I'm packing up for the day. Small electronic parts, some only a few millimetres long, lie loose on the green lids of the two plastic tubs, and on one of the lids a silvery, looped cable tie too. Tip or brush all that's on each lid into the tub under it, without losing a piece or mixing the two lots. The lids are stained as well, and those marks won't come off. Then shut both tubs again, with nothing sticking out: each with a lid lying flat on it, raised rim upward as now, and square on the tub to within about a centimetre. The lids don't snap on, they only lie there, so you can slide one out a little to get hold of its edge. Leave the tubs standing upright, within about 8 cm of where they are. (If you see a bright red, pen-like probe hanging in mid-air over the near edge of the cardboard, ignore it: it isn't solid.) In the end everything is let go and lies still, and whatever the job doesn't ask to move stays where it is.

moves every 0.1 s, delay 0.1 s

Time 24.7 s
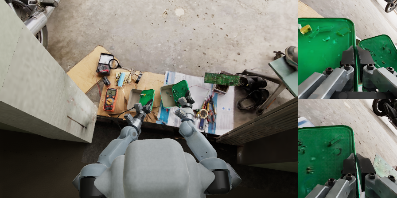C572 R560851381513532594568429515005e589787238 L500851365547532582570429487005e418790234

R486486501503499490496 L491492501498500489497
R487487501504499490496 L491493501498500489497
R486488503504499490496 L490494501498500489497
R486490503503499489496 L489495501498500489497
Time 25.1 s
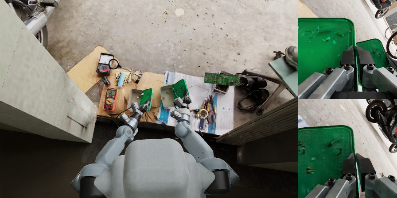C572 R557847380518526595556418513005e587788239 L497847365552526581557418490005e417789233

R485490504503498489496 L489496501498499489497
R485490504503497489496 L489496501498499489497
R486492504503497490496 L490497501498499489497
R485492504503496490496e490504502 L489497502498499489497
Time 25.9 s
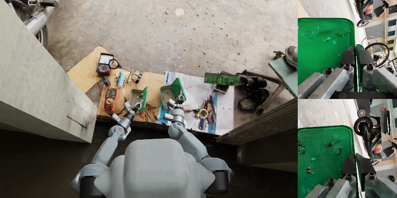C572 R548843382517514598525404509005e582790243 L489842367557511581526404495004e416789232

R484495498504496490496 L488499503498499489497
R484496498504496490496e490503498 L488499503498498489497
R484497498504496490496e488504496 L487499503498498488497
R488500496503497490496 L488500502498499488497
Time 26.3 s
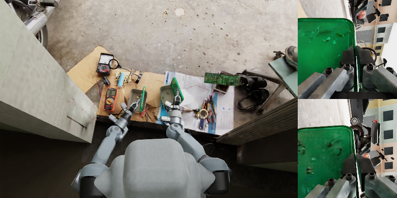C572 R542841381513506599509401504005e580791245 L484842367557504582510401498004e418789233

R490501496504497490496 L487501502499499489497
R485499496504496490496 L487501502499499489497
R484499497504496490496e487504498 L487502502498499488497
R484498496505497490496e484504496 L487502502498498488497
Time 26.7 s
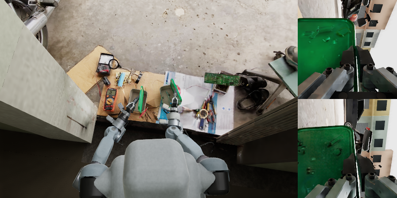C572 R537841379508499600493400499005e578791245 L479841368556497583493400501004e419790235

R491502495504499491496 L488503502499499489497
R493502496503499492496 L491503501499499491497
R491500498503498494496 L491503502499499493497
R489499498504498494496e485503496 L494502501499500493497e497499510
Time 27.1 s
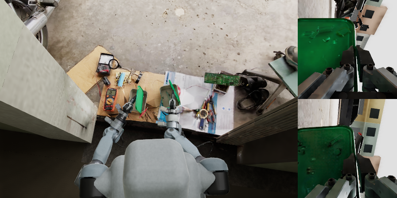C572 R534842377506493600481402494005e573793245 L474842369554490584479402502004e421791238

R490500498503499494496e482504495 L493502501499500493497e496499512
R495503497502501495496 L495503500499501494497
R497501498502500496496 L496503500499500495497
R496499500 L498501500
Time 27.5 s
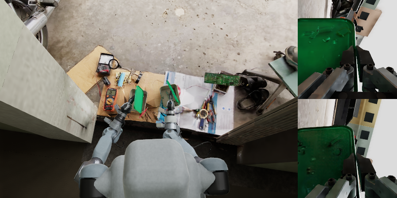C572 R531843376504489599472404490005e569794244 L471843369553486584470405503004e420791242

R497496502e495501498 Le498499504
R497496502 Le497499503
R500498501
hold
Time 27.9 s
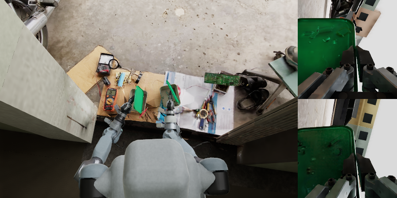C572 R530843376503488599471405489005e567794244 L471843369552486584468405504004e420790243

R498498500
R498498500
R498498500
R498498501
R499498501
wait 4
R504498502498501505496 L505498500501500506497
R508496505496501511496 L510497500502500512497
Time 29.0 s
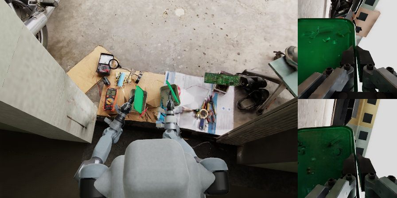C572 R530843376504489599473404490005e568794243 L471843369552486584470405503004e419790242

R511494506495502513496 L513494498502501513497
R512494505495503513496 L514495497501502513497
R512495505496503513496e497500488 L514496497501502514497
R512497505496504513496e495500488 L515496498502502514497
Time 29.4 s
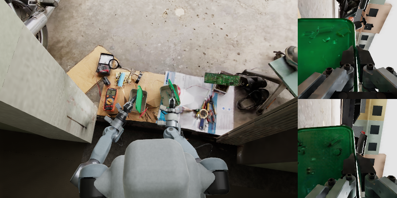C572 R534841379508497600491400498005e570793240 L475842369555496584490401501004e416789239

R515498504496505514496 L516496498502502513497
R513497504497504514496 L515497498502502513497
R514498503497504513496 L515498498502502514497
R514499503497505513496 L515499498502502514497
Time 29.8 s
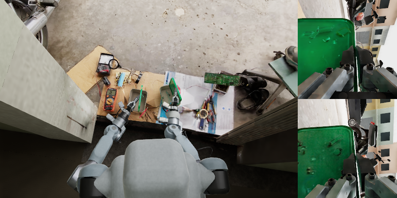C572 R540841381513505599510401504005e569793237 L481842369557505582511401499004e413788236

R513500503497505513496 L516499497502502513497
R513501503497504514496 L516501497501502513497
R514502502497504514496 L516502497502502513497
R515503501497504513496e508498499 L516502498502502514497
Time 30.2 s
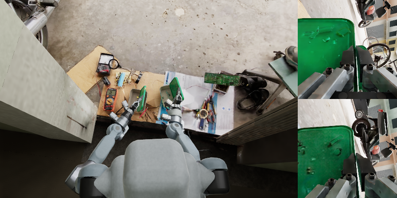C572 R545842382518513598530405507005e568793235 L486843369556515581531405496004e411787236

R512504500497504513496e510498500 L514504498502502514497
R509503501497503513496 L512502499503502513497
R505504501498502514496 L509505500503501513497
R507505500498502514496 L508505500502501514497
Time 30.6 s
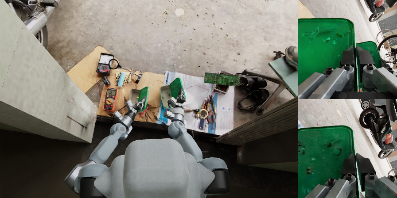C572 R550844382519521596548413509005e571793234 L491845368554523581550414492004e410786237

R505509499497501514496e511498500 L507506501502500514497
R504508500497501514496e515497503 L506505501503500513497e505503501
R500507501498500513496 L504508501503500513497e506503501
R497507502498499514496 L503509501502500513497
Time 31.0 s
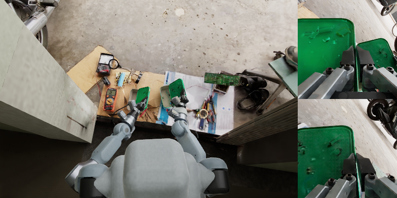C572 R552848382516529594566425512005e573792233 L492848369549531582567427488004e410787238

R499510501497500514496 L501511501502500514497
R500511499497500513496 L501509502503500513497
R498512499498500514496e510498503 L500511501502500513497
R498514498497501514496e511498505 L498514501502500514497
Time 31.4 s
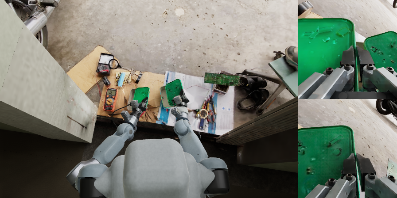C572 R550852382508535593580442515005e574792233 L492853369542538583580442486004e411787240

R497515499497500513496 L498514501502500514497
R493515500498499514496 L498515501502500514497
R498516500497500513496 L499515501502500514497
R499517500497501513496 L498516501502500513497
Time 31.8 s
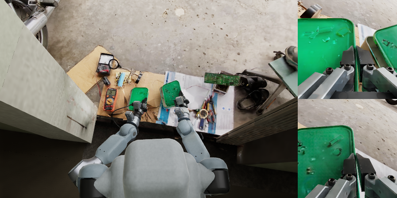C572 R548858381500539592590459517005e576791234 L490859370533543584591461484004e413788243

R498516501497501514496e506499507 L499517500502500513497
R498518500497500514496e508499508 L498518500503500514497e513505504
R499517500498499512496 L500517500502500513497
R499517499497500511496 L499517499501499511497
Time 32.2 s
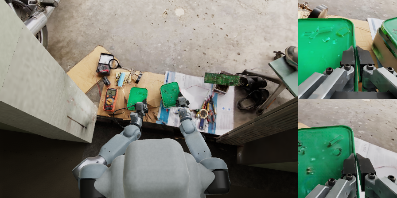C572 R547864381492542590596479518005e577791236 L489865370525545586596480483004e417789245

R502513500498501507496 L500513500501500508497
R502509501499500506496 L501511499501500506497
R501509501499500506496e507499508 L500509500501500506497
R503509501499501505496e508498508 L501508500501500505497
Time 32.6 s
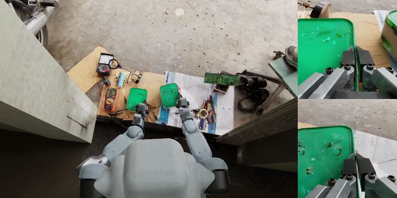C572 R547869381487543589598491518005e577791238 L489870370519546587598492482004e420790247

R500507501 L501506500500500504497
R498507499499499503496 L500506500500499503497
R498507500499499504496 L501507500501499504497
R501508501499500504496 L501507499501500504497
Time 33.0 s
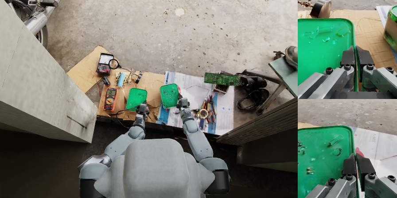C572 R547871381485543589598497519005e579791240 L489872370516546587598498483004e422791248

R502504501 L501505499e501500506
hold
hold
hold
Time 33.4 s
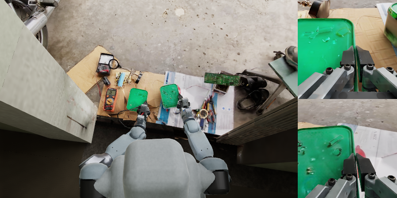C572 R547873381484543589598499519005e579791240 L490874370516546587598500482004e423791249

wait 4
R500500500500500500514 L500500500500500500514
R500500500500500500512 L500500500500500500513
R500500500500500500509 L500500500500500500510
hold
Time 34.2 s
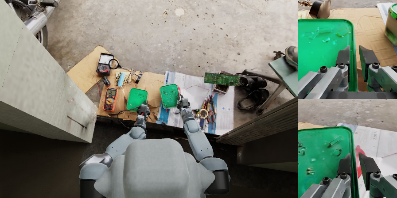C572 R547873381484543589598499519014e579791240 L489874370515546587598500482014e423791249

hold
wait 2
R500481499498500499500 L500481499498500500500
R501462498496500499500 L499461498496500501500
R502451491496500499540 L501450490496500500540
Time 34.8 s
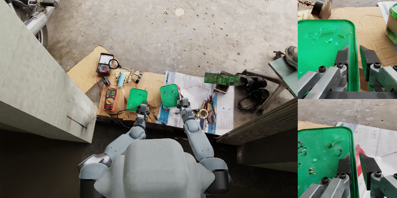C572 R548869380484547587598499518015e580790238 L488871369514549586598502483016e420790248

R502453482495500499540 L503451481495500499540
R501468479496499499533 L503468478495501499533
R501481484498499500515 L503480485497501499514
R503492487498500500505 L500491487498500500505
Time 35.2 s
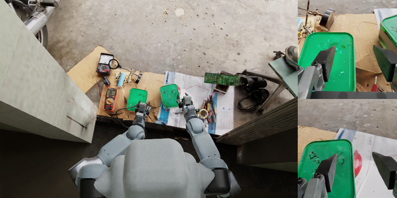C572 R549854374484552584598499519056e587787230 L487855363514555583598501483057e412787244

R503494489 L499494489
R502495491499500499500 L500496490498500500500
R502497491 L499497491
R502497493498500500500 L500495493
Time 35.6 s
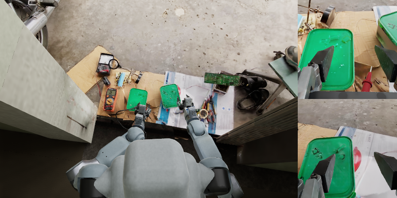C572 R549852371484554583598499519059e589785226 L487853359514556581599501483060e410786241

R503498492 L499497493498500500500
R503496493 L499497492
R502498494 L499497495e501500493
R501500497 L500500497
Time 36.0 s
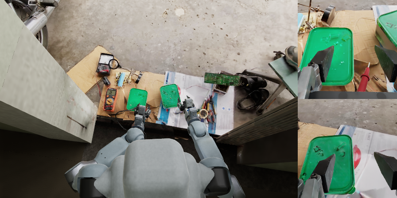C572 R550850368484555582598500519059e590784224 L486852357514558581599500483060e408786240

L502500499
L503500499
L502500499
L502500499
L502500499
L502500499
L502500499
L502500499
hold
